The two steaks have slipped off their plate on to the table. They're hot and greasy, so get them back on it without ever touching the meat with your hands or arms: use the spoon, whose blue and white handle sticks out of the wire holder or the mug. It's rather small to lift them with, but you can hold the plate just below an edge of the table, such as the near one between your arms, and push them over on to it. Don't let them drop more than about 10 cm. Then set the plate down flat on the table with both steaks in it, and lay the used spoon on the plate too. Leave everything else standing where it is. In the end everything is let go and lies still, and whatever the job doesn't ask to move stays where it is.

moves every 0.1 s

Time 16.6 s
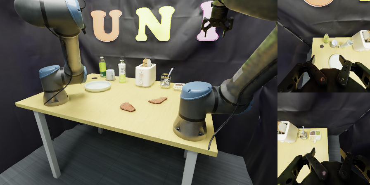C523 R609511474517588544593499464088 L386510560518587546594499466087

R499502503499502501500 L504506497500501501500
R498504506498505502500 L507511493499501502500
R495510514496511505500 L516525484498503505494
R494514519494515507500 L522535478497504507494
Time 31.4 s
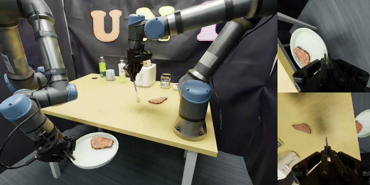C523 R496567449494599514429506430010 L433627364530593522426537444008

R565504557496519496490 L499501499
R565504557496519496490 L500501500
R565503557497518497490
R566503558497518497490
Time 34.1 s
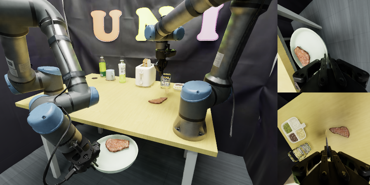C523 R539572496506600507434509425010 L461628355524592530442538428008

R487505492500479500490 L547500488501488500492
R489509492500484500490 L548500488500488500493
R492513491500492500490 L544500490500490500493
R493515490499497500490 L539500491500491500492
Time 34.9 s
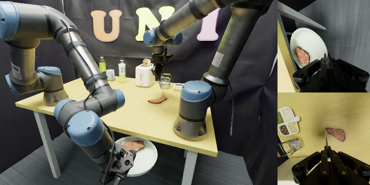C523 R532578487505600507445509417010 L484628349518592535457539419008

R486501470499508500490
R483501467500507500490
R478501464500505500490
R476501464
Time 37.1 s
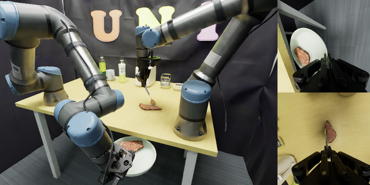C523 R508579456505600507446509416010 L482628350517592535457539419008

R474501487500495500490 L488497503
R469500483500496500490 L488497503
R469499480500496500490 L490498502
R472499478 L495498501
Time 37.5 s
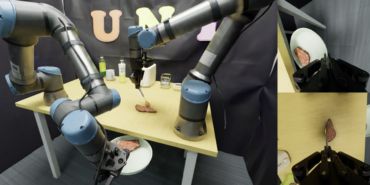C523 R499579449505600507451509413010 L479628352517592535457539419008

R475499478 L498498500
R483499483500501501490 L500497499
R488498487 L500497499
R494499494 L500498499
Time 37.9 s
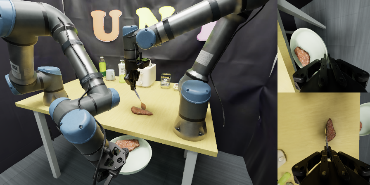C523 R493579444504600507451508413010 L478628352517592534457539418008

R496499497
hold
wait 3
R495499498 L498500501
R492500496 L496500501
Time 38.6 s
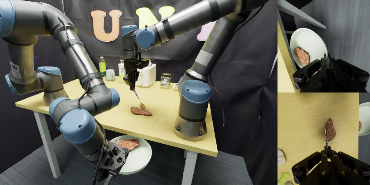C523 R492579443504600507451508413010 L478628352518592534457539418008

R483500489501499500490 L490500503
R477500484 L485500505
R472499479500498500490 L482500506
R474499478 L482500506
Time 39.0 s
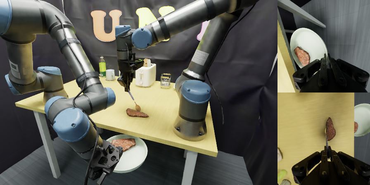C523 R484579437504600508452509413010 L473628353517592535457539418008

R476500476 L487500504
R478500475500501500490 L490500504
R484500480 L496500502
R489499486500502500490 L498500501
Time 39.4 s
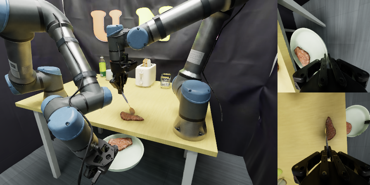C523 R477579429504600507452509413010 L470628354518592534457539418008

R496500494
R498500497
hold
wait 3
R498501497499498501490 L500501501500499500493
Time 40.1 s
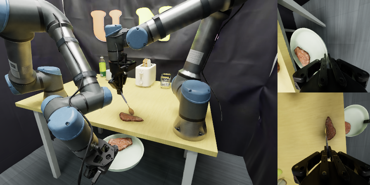C523 R476579428504600507451508413010 L470628354518592534457539418008

R496501494498497501490 L501501502500497500493
R491501488496494502490 L502500503500495500493
R488501483495493503490 L503500504501494500493
R486500479494493505490 L502501504501495500493
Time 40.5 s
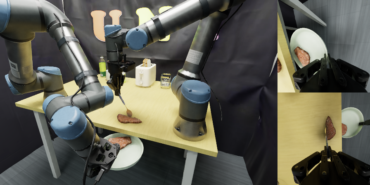C523 R473579423501600503457503410010 L471627355516592536462539416008

R488499478494494506490 L502502504500496500493
R491499479494496506490 L501502503
R492498479494498507490 L500502502
R493498480495500507490
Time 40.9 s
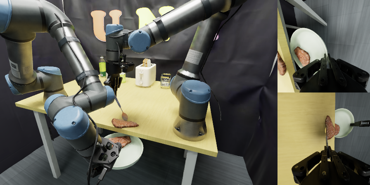C523 R469579415493600495461493408010 L471627356515592536464539415008

R494498480495501507490
R494499480496501507490
R494499480496500507490
R495500484497499505490
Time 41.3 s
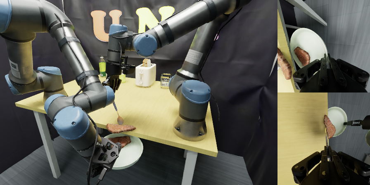C523 R467578408484598490461484409010 L471628356515592536464539415008

R496500489498499503490
R500496499
R502491505
R505482518499502500490 L499500498
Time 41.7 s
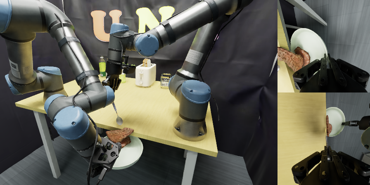C523 R467577408483598488462482409010 L471628356515592536464539415008

R505475526498503500490 L498500496
R502472538495509500490 L496500490
R498473544493513501490 L495500485
R493480550490520501490 L493501480
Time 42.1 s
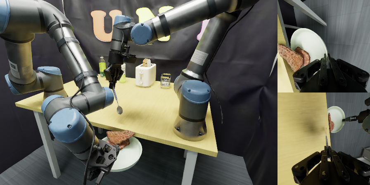C523 R467567421481597484452476416010 L469627352515592536464539415008

R491484552488523501490 L491501478
R492490550486526500490 L489500474
R494492547485527500490 L489499471
R502497539485528500490 L490494472
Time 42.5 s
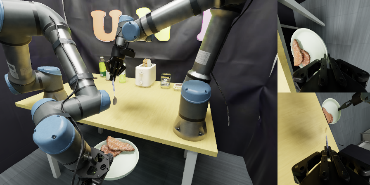C523 R465564438474593474428463440010 L466627343515592536464539415008

R507500534485528501490 L490489475
R514505525485528501490 L493476482
R518509520485528501490 L495467488
R521511514485529500490 L499456495
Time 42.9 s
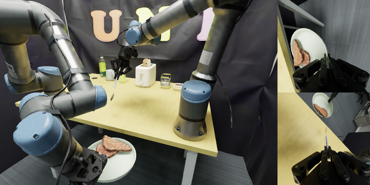C523 R469565447463587468414455477010 L463619337515592536464539415008

R522511512485529500490 L499452497
R522510508484529500490 L500454498
R522510506484529501490 L500458498
R521510502485529501490 L500470498
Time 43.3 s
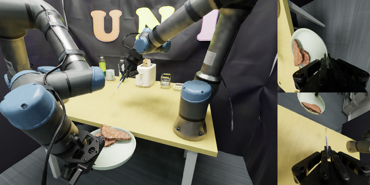C523 R477569449450580467413454518010 L463604337515592536464539415008

R520510499485529501490 L500478499
R519509495485528500490 L500490499
R518508493484528501490 L501494499
R516507489484528501490 L501498499
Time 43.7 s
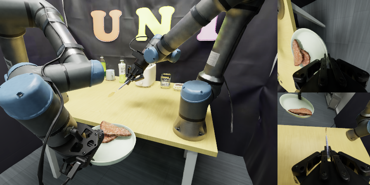C523 R484572447439574472427460555010 L463601337515592536464539415008

R515507487484529501490 L500498499
R512506486486526500490 L500498499
R510505487488523500490
R505502490492516500490
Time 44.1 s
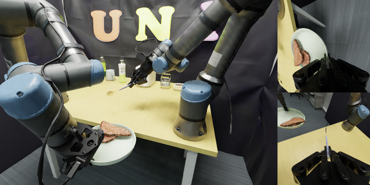C523 R488574443431569480449472581010 L463600337515592536464539415008

R504501493494512500490
R501500497497505500490
R501501499
hold
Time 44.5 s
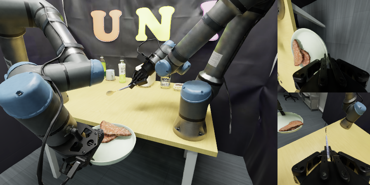C523 R488575441430569482455476586010 L463600337515592536464539415008

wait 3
L500500506500498500492
L501500512501497500492
R500501502 L502500528501493500492
R500501502 L503501539501491500492
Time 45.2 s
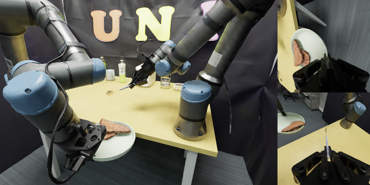C523 R488575442429569483455475586010 L464600343513592537468539414008

R499502503 L504500554500487500492
R499501503 L504500559500486500492
R499502504 L504500565500484500492
R499502504 L504500565500485500492
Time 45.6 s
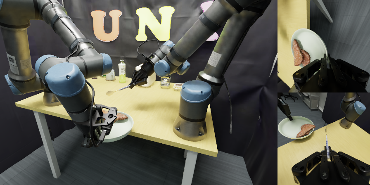C523 R488575443429569483455475586010 L465600364506592539484539410008

R499502504 L504501566500485500492
R499502504 L504500566500485500492
R499502503 L504501567501484500492
R499502503 L505500567501484500492
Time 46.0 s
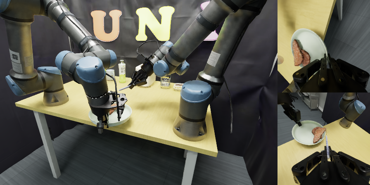C523 R488576444429569483455475586010 L467599388499592540501540408008

R499502503 L505502567501485500492
R499502504 L505502566500486500492
R499506503 L505506557500489500492
R499509503 L506509549500491500492
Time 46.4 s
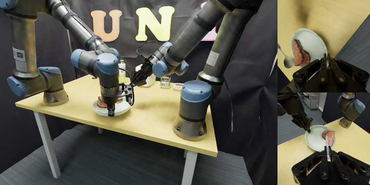C523 R487578446429569483455475586010 L469601410492592539516540410008

R500517501 L505513533500495500492
R501524500 L504515523
R501530499 L502513511
R501532500 L501513506
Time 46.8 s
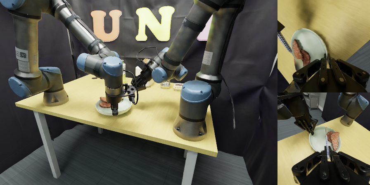C523 R487586446429569483455475586010 L470605417491592539519539410008

R501530499 L500509502
R501527499 L499507502
R501520498 L499504502
R501517499 L499503502
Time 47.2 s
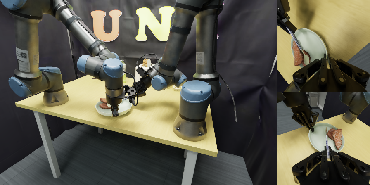C523 R487595446429569483455475586010 L470606417491592539519540410008

R501510499 L500502501
R500508499 L500502501
R500503499 L499502501
R501502499 L499502501
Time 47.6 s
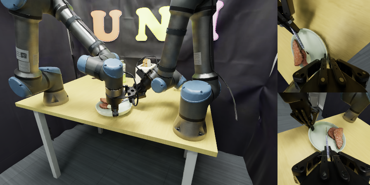C523 R487597446429569483455475586010 L470606417491592539519540410008

L499502501
L499502501
L499502501
hold
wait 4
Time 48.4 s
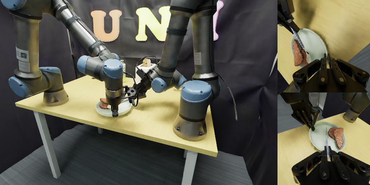C523 R487597446429569482455475586010 L470607418491592539519540410008

R500500500500500500514 L500500500500500500514
R500500500500500500512 L501500500500500500514
R500500500500500500512 L500500500500500500514
hold
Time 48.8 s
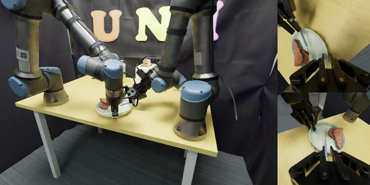C523 R487597446429569482455475586022 L470607418491592539519540410022

hold
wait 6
R502498500 L501497499
R504496501 L501494497
R509489502 L502484494
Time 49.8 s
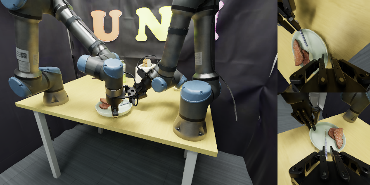C523 R488596446430569482455476586022 L470606417491592539519540410022

R513483503 L502477491
R518470505 L503463489
R520461506 L503455488
R520455506 L504449488
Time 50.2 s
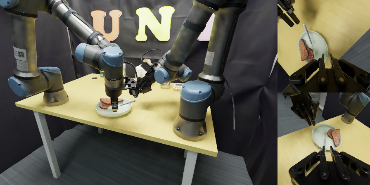C523 R495586447430569482455476586022 L471592413491592539519540410022

R518456505 L503451489
R512467504 L502463492
R508476503 L501474495
R503489502 L501489498
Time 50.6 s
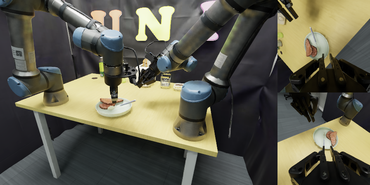C523 R499575448430569482455476586022 L472580411491592539519540410022

R501494502 L501495499
hold
hold
hold
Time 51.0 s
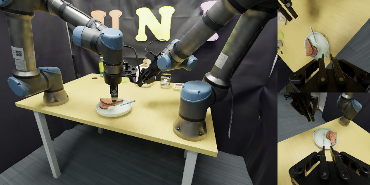C523 R500574449430569482455476586022 L472580411491592539519540410022

hold
hold
hold
hold
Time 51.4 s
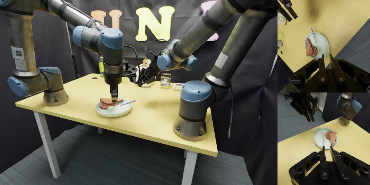C523 R499574449429569482455475586022 L472579411491592539519540410022

hold
hold
hold
hold
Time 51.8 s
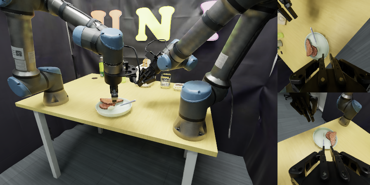C523 R499574449429569482455475586022 L472580411491592539519540410022

done
